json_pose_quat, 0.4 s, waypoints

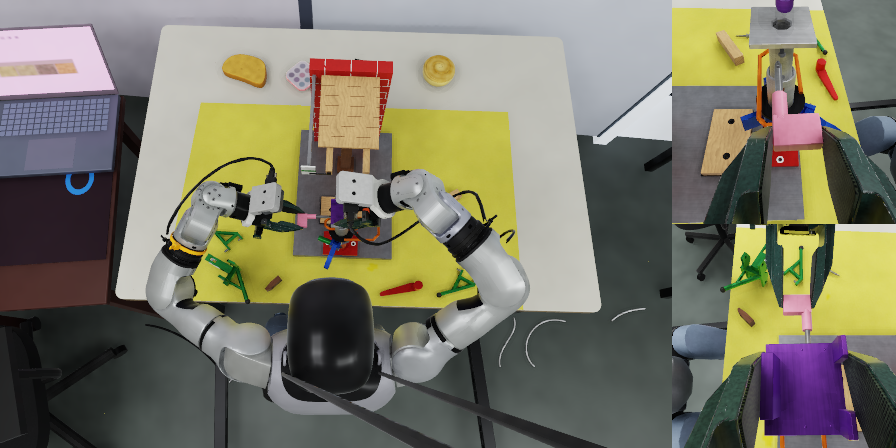R 251 -15 274, 3 73 -69, 100 -3 2, 42. L 255 64 209, -7 -87 -48, -100 6 3, 26. Camera -5 0 1024, 30 -1 -96, 0 -100 1
{"right": {"position": [0.251, -0.015, 0.274], "rotation": [0.269, -0.655, -0.644, -0.289], "gripper": 0.042}, "left": {"position": [0.255, 0.064, 0.209], "rotation": [0.379, 0.593, -0.623, 0.341], "gripper": 0.026}}

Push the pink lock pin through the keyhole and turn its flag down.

{"right": {"position": [0.253, -0.014, 0.270], "rotation": [0.277, -0.654, -0.644, -0.286], "gripper": 0.000}, "left": {"position": [0.256, 0.064, 0.211], "rotation": [0.379, 0.591, -0.623, 0.344], "gripper": 0.000}}
